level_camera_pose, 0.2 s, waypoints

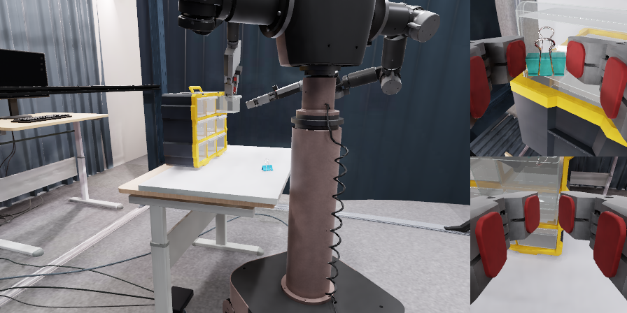R 65 107 1579, -93 34 15, 17 1 99, 26. L -19 64 1575, -3 83 56, -28 53 -80, 38. Camera 355, 0 23 97, 100 0 0
R516527645407534515517501599026 L495516644497583556472553420038

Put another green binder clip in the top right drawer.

R516528644407534515517501599026 L495515644497583556472553420052
